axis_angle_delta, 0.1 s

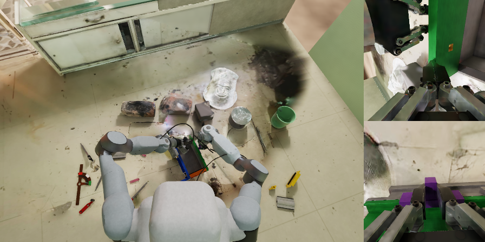R 462 -145 83, -4 6 -100, -91 -42 1, 16. L 495 -81 157, 32 -68 -66, -27 60 -75, 0. Camera 46 15 1509, 41 -2 -91, 0 -100 2

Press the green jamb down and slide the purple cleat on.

right position: -0.3 -0.2 0.2; rotation: 0.51 -0.65 -0.56 0.3; gripper: 1.6
left position: -0.2 0.2 -0.3; rotation: 0.72 0.67 0.16 0.4
